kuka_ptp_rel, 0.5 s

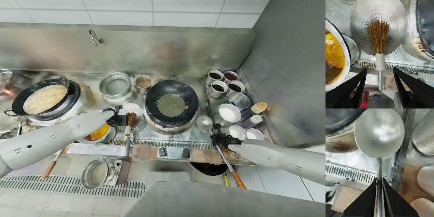R joints -39 -73 92 113 -88 -11 -34, 396 -311 84, 48 9 -87, 19 -98 0, 14. L joints 43 72 -76 -110 120 31 -50, 472 348 165, 24 2 -97, 9 -100 1, 65. Torso joints -126. Base. Camera 160 61 846, 54 0 -84, 0 -100 0

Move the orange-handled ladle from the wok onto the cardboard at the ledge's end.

R: PTP_REL {A1 3.24, A2 1.75, A3 -1.90, A4 -3.03, A5 1.60, A6 0.80, A7 1.32}
R: GRIP(0.0)
L: GRIP(66.0)
